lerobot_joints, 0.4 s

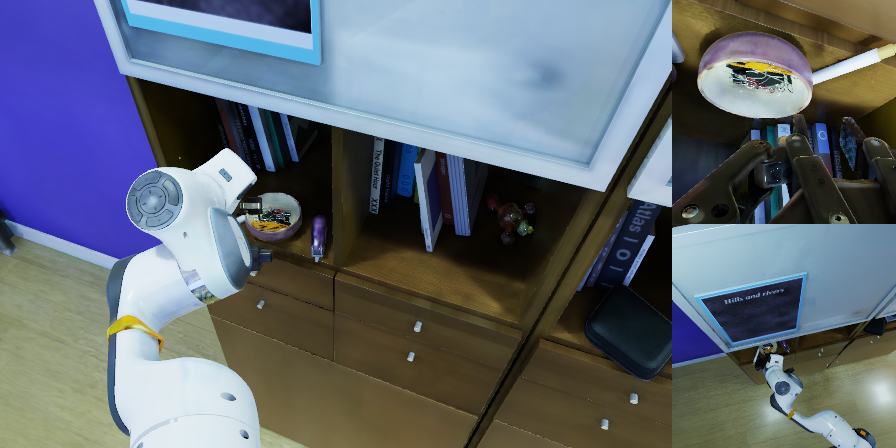R joints 17 28 13 -75 -26 142 24, 773 368 98, 65 16 -74, -29 96 -5, 30. Camera 238 -19 756, 63 23 -74, 33 -94 0
{"j1.pos": 16.9, "j2.pos": 28.3, "j3.pos": 13.3, "j4.pos": -74.8, "j5.pos": -25.7, "j6.pos": 142.4, "j7.pos": 23.6, "grip.pos": 34}

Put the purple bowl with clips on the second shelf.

{"j1.pos": 17.9, "j2.pos": 30.2, "j3.pos": 12.6, "j4.pos": -71.2, "j5.pos": -26.7, "j6.pos": 140.4, "j7.pos": 24.2, "grip.pos": 34}
